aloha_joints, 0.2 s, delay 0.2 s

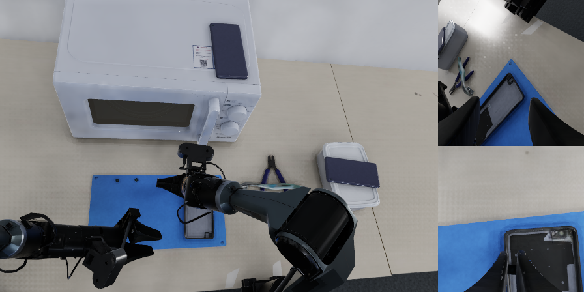R joints 43 102 -43 -41 26 87, 274 -131 42, 36 -3 -93, -13 -99 -2, 7. L joints -48 103 -22 49 -55 45, 122 -34 111, 0 -90 -44, -54 37 -76, 41. Camera -5 -10 867, 41 -22 -88, -8 -98 21
[-0.832, 1.793, -0.383, 0.848, -0.957, 0.794, 0.41, 0.759, 1.776, -0.753, -0.721, 0.453, 1.510, 0.07]

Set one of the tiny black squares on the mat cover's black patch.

[-0.832, 1.793, -0.383, 0.848, -0.957, 0.794, 0.42, 0.710, 1.706, -0.679, -0.749, 0.427, 1.427, 0.02]
